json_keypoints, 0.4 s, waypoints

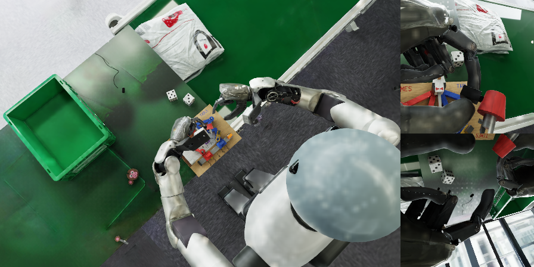R 378 -53 284, -5 83 -56, 76 40 51, 44, tips 94 94 105, 39 153 136, 15 103 70, -4 109 76, -20 105 68. L 393 20 237, -42 -71 -56, -82 56 -10, 9, tips 90 -113 94, 40 -129 128, 15 -102 70, -3 -112 70, -17 -107 70. Camera 246 168 1236, 14 -12 -98, -68 -73 -1
{"right": {"points": [384.8, -152.1, 351.7, 354.1, -65.8, 268.0, 402.4, -40.4, 300.5], "thumb": [94.2, 94.0, 104.6], "index": [39.4, 152.8, 136.0], "middle": [14.9, 103.5, 69.9], "ring": [-3.6, 109.0, 76.3], "little": [-19.6, 104.7, 68.3]}, "left": {"points": [442.6, 105.6, 304.9, 380.8, 28.0, 236.0, 404.4, 12.1, 238.7], "thumb": [90.2, -113.0, 94.2], "index": [39.6, -129.3, 127.9], "middle": [15.2, -101.5, 69.9], "ring": [-2.7, -111.9, 70.1], "little": [-17.1, -106.9, 70.0]}}

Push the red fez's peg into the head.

{"right": {"points": [344.7, -155.1, 366.3, 334.9, -75.5, 269.6, 376.8, -42.4, 321.1], "thumb": [94.8, 92.2, 104.5], "index": [39.5, 156.0, 136.3]}, "left": {"points": [450.3, 102.1, 280.0, 373.1, 19.0, 239.4, 389.0, 7.0, 238.7], "middle": [15.2, -101.5, 70.0]}}
